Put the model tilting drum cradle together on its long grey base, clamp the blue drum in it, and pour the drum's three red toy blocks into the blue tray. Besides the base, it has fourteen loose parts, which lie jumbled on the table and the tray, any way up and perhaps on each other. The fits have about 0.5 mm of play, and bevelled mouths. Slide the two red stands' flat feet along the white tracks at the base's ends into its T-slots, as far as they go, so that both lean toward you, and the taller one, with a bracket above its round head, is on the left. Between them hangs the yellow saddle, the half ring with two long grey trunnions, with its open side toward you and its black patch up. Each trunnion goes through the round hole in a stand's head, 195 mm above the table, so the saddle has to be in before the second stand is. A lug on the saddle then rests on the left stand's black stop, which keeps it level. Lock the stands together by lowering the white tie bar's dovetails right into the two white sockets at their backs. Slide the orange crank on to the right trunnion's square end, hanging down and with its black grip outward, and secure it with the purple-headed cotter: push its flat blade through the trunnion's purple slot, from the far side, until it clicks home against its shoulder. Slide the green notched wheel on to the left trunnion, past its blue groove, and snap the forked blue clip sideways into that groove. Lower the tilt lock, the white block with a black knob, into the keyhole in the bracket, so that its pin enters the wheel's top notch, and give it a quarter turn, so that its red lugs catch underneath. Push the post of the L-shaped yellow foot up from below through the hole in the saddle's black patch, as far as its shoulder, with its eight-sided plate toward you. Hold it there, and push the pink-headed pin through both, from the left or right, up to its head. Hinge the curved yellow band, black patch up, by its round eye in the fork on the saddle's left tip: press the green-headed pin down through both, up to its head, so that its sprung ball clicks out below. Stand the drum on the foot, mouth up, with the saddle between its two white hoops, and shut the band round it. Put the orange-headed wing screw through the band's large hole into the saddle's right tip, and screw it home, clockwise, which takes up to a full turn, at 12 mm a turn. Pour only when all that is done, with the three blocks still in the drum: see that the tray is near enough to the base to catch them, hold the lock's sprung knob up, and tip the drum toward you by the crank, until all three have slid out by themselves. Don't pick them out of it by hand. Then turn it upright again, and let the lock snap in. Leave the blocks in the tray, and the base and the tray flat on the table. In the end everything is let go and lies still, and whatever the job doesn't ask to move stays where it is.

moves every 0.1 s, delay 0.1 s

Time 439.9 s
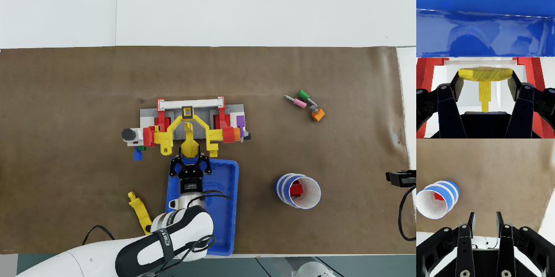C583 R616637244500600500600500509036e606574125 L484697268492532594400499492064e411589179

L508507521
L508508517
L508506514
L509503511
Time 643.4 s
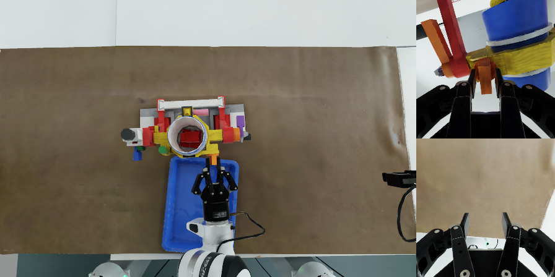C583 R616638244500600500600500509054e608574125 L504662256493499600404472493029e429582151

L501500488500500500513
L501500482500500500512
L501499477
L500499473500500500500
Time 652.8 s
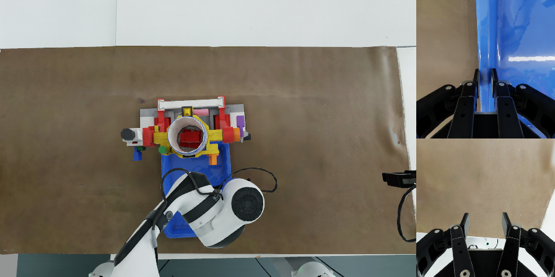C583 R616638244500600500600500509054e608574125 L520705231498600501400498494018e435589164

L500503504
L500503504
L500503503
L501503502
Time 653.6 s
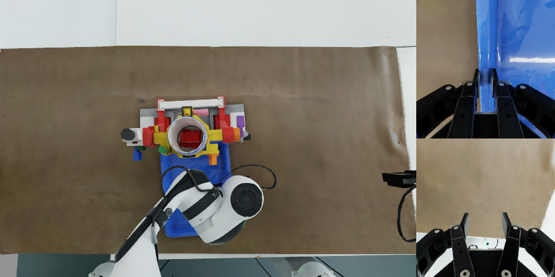C583 R616638244500600500600500509054e608574125 L520705233499600500400499493018e436590164

hold
hold
hold
hold
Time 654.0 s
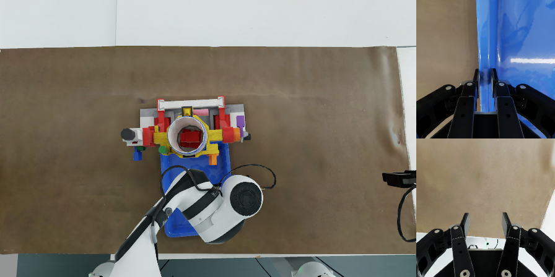C583 R616638244500600500600500509054e608574125 L520706233499600500400499493018e436590165

hold
hold
hold
L500500499500500500526
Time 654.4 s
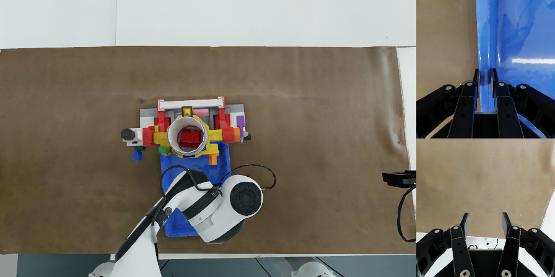C583 R616638244500600500600500509054e608574125 L520706233499600499400499493018e436590165

L500499499500500500526
L500499499500500500526
L500499499500500500516
hold
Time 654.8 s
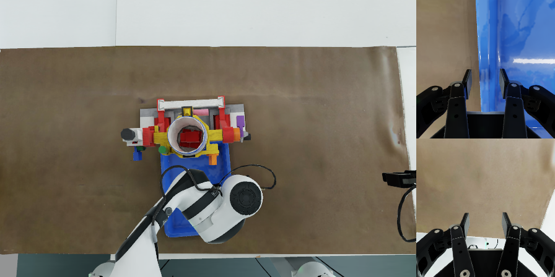C583 R616638244500600500600500509054e608574125 L520706232499600499400499494043e436590165

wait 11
L499489500
L499479500
L499471500
L498467499
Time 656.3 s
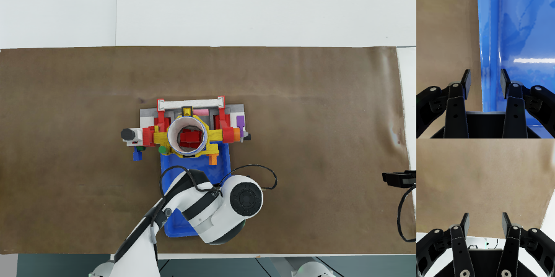C583 R616638244500600500600500509054e608574125 L521704233500600500400500494044e435589164

L497470498
L497476498
L497485498
L497490499
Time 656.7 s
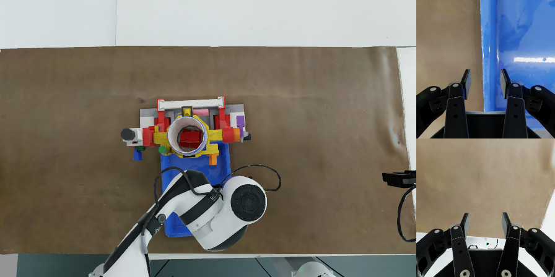C583 R616638244500600500600500509054e608574125 L521695233500600500400500494044e433587162

L498495499
L498497499
L498498499
L497498499
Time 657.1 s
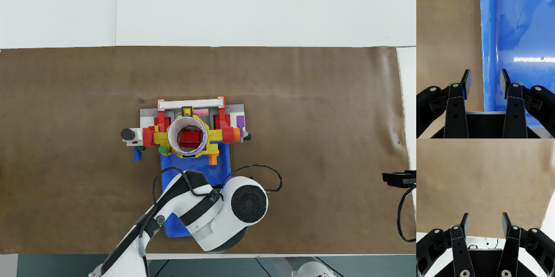C583 R616638244500600500600500509054e608574125 L521693232500600500400500494044e432587162

L497498499
L498499500
hold
hold
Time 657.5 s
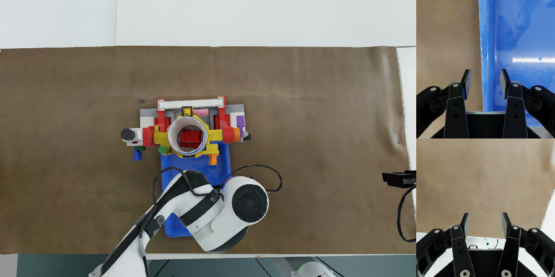C583 R616638244500600500600500509054e608574125 L520693232499600499400499494044e432587162

hold
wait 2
R500500500500500500494 L494494499500498499510
R500500500500500500494 L487487497499496498510
R500500500500500500495 L475474494497492497509
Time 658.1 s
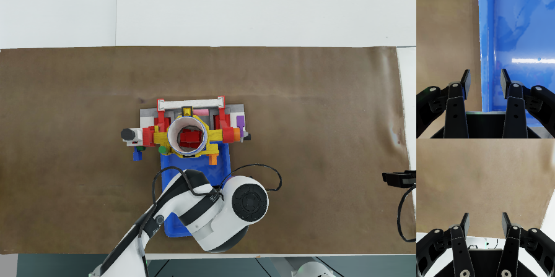C583 R616638244500600500600500509051e608574125 L520693232499600499400499492049e432586161

L464464490496489495500
R491500503498504504500 L451453487494485493500
R482501506497507507500 L441445486493482491500
R466504511494514513500 L434441487492479490500
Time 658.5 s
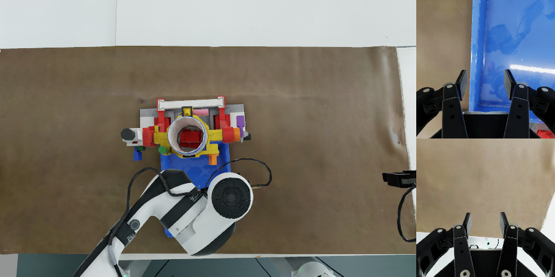C583 R614638244498600500600502509048e608574125 L512682232504600494402503481054e424582157

R455506516492520516500 L431440488492477489500
R443511521488526520500 L431442492491475488500
R434515524484530523500 L433444496490473487500
R430520525480533524500 L435446501490472486500
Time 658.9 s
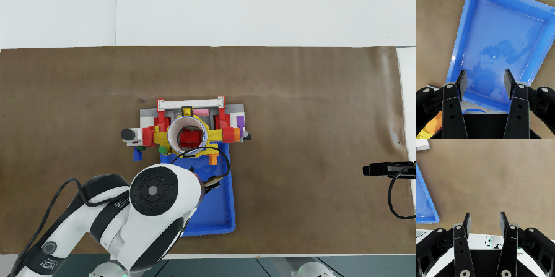C583 R600639247478597494597521490048e608574132 L492663231516598488410510457054e408576147

R430523526478534524500 L436447506489471486500
R434525526475535522500 L438449512489470485500
R437526526473535521500 L440450516488469485500
R441528527472535520500 L442452524487467484500
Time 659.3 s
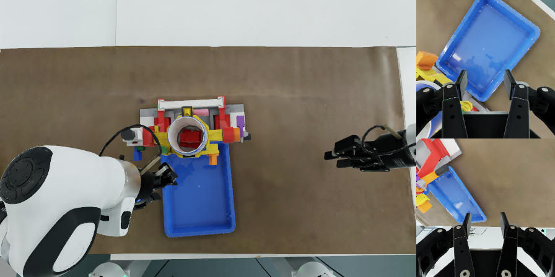C583 R579646254449585486579539453048e607574146 L472645235533593485429514431054e397575138

R444530529471535519500 L444452530487466484500
R449535531470534518500 L448455538487466484500
R453539531469533517500 L452458544487466484500
R460543528470531515500 L461467548488469485500
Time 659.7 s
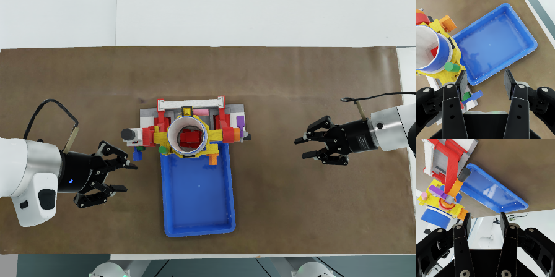C583 R562654263427566484549535420048e606576159 L454631244552584489461513409054e391575135

R465546526471529513500 L467475552488472487500
R470545521474525511500 L477486553489476489500
R473543517476522510500 L484494553490479491500
R474536511481517507500 L494504546492484493500
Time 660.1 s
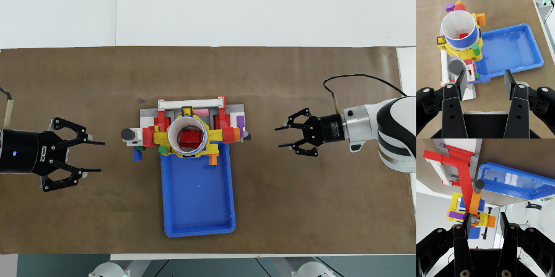C583 R552666272413549490520516403048e605581171 L442622256566575498491505401054e391576138

R475531507484513504500 L502511540494487495500
R477523502489509501500 L508514530497491497500
R478518499492507500500 L510515523499494498500
R482513497494505499500 L510512516500496498500
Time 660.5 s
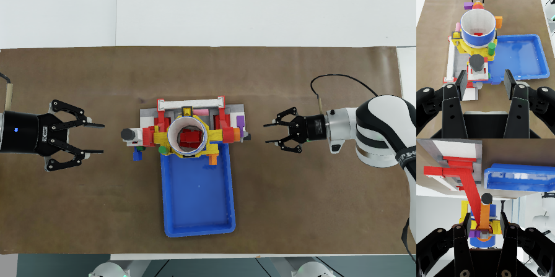C583 R545675275410542493509505401048e604584177 L442624265570572501502499400054e394576145

R485510496495504499500 L509509512500497498500
R489509496495504498500 L508507510501497499500
R491509496496504498500 L508507509501497499500
R493508496496504498500 L506506508501497499500
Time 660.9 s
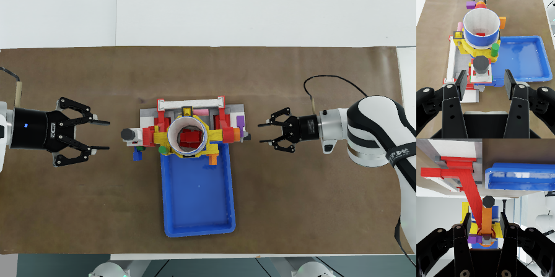C583 R541676276409541494508503400048e603585179 L444626267570572501503498400054e395576146

R494507495496503498500 L505506507501498499500
R495507495496503498500 L503506507
R496507495496503498500 L503505507501498499500
R496507495496503498500 L503505507501498499500
R496507495496503498500 L503505507501498499500
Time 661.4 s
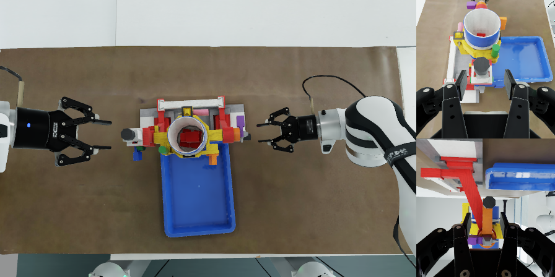C583 R541677276409542494508503400048e603585179 L445627267570572501504498400054e395576147

R496505495497503499500 L502505506
R498502496 L501504504
R500500497 L500502502
R501497498
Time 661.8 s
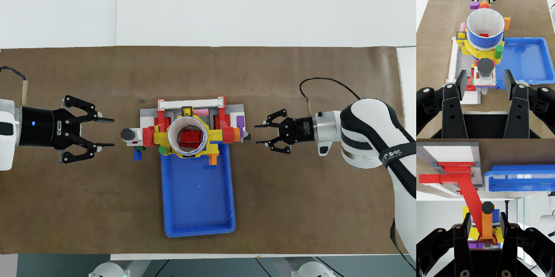C583 R540679275410542495505499400048e602585179 L446628269570571502505498400054e396576147

R501496498
R501495498
R501496498
R501496498
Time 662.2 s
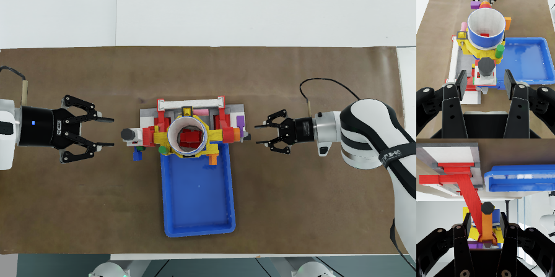C583 R540679275410542495505499400048e602585178 L446628269570571503506498400054e395576147

R501498498
hold
hold
hold
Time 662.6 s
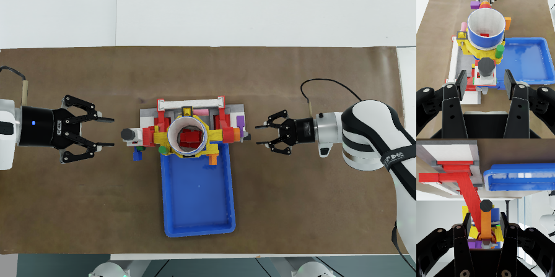C583 R540678274410542496505500400048e602584177 L446628269570571503506498400054e396576147

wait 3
R492504501 L506505500
R483509500 L512511500
R476512500 L516516501
R472515499 L518520500
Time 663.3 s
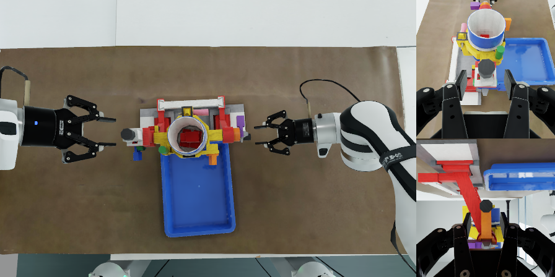C583 R538679274409542496504499400048e602584177 L447629269570571503505499400054e396576147

R475515500 L516518500
R479515502 L513516501
R485513504 L509512502
R490512505 L506510502
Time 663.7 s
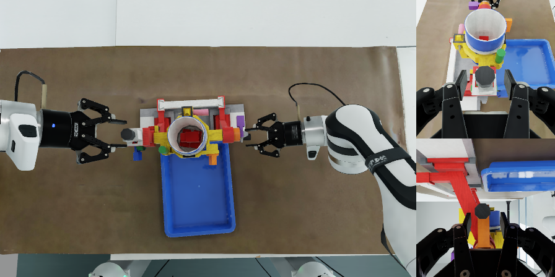C583 R531680273410543496504499400048e600584177 L452633269571571503505498400054e396576147

R493511505 L504508503
R495509506 L503507503
R495509506 L502506503
R495508506 L502505503
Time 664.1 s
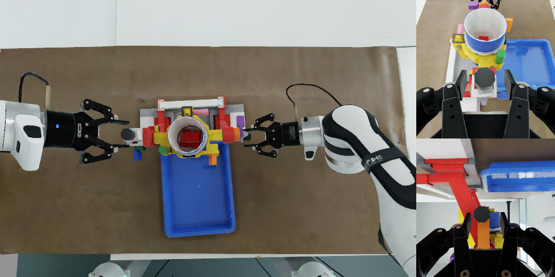C583 R530681273410543496504499400048e600585178 L453634269571571503505498400054e396576147

R495508505 L502505503
R496507506 L502505502
R496505506 L501504502
R498502506 L499502501
R499500504 L498500501
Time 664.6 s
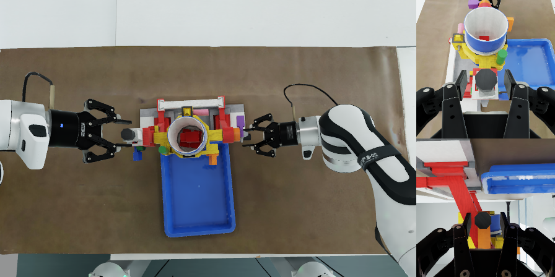C583 R529683273410543496504499400048e599586179 L454635269570571503505498400054e397576148

R500499502 L498499500
R500498500 L498498500
R500498498
R500498498
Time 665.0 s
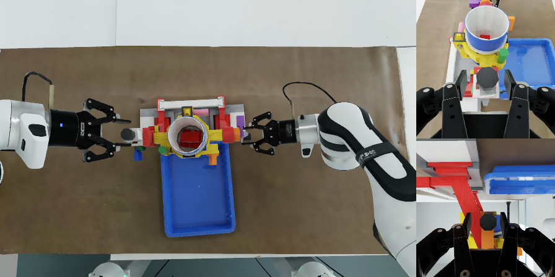C583 R529684275410543496505500400048e599586180 L453636270570571503505499400054e397576148

R501499498
R501499498 L501498499
R501499498
R501499498
R501499498
R501499498
R501499498
R501499498
R501499498
R501499498
R501499498
R501499498
R501499498500500500460 L499500499501500500460
R501499499500500500460 L499500499501500500460
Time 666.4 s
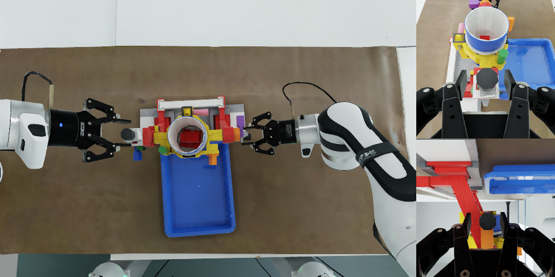C583 R529684274410542495505500400048e599586180 L453635270570571503505499400053e397576148

R501499499500500500460 L499500499501500500460
R501499499500500500469 L499500499501500500465
R501499499500500500478 L499500499501500500471
R501499499500500500478 L499500499501500500471
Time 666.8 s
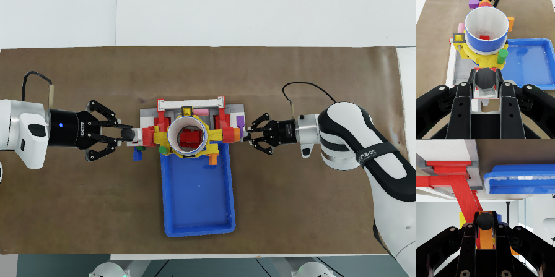C583 R529684274410542495505500400023e599586180 L453635270570571503505499400029e397576148

R501499499500500500478 L499500499500500500471
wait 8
L500498500
L501495500
L501493500
L502490500
L502489500
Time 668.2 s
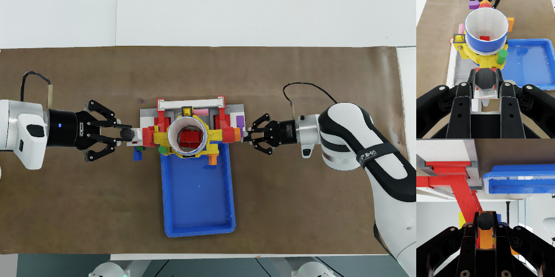C583 R529683274409542495505499400023e599586180 L453634269571571503505499400029e397576148

L503488500
L503490500
L503492500
L503494501
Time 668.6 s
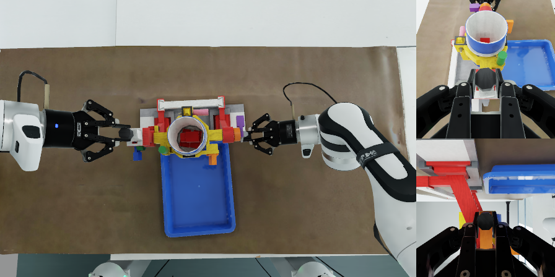C583 R529683274409542495505500400023e599586180 L453633269571570504505500400029e396576147

L504494501
L503495501
L503497501
L503499501
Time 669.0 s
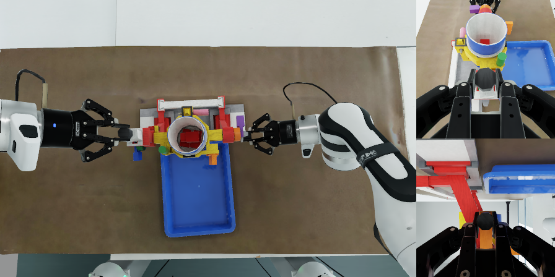C583 R529683274409542495505500400023e599586180 L453631269571570504505500400029e396576147

L503500501
L503500501
R499499508 L502500500
R499498516
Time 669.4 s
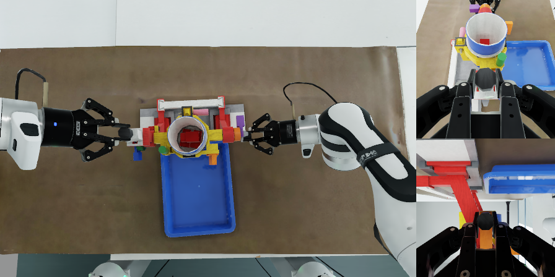C583 R529683274409542496505500400023e599586180 L453631269570571503505499400029e397576148

R499496524
R498494532
R496491537
R495487540
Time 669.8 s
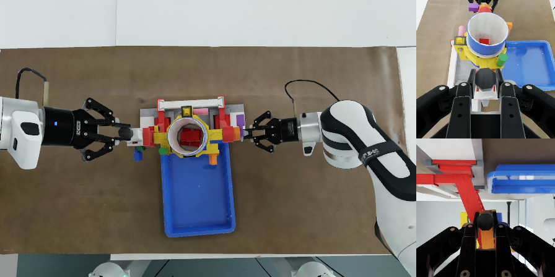C583 R530682277410543497504501400023e599587181 L453631269570571503505499400029e397576148

R494483539
R494479537497499500490
R494476532497498500490
R494475527496498500490
